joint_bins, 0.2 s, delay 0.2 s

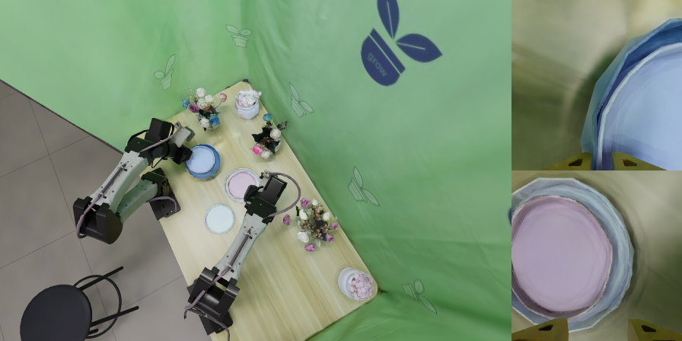R joints 32 108 83 -48 -18 -3, 322 36 92, 5 41 -91, 62 -73 -29, 29. L joints 42 48 28 -49 19 10, 165 312 68, 46 0 -89, 43 -88 22, 8. Camera 251 -92 1035, 11 21 -97, 88 -47 0

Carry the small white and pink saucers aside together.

128 128 128 128 128 128 80 127 128 128 128 127 128 0
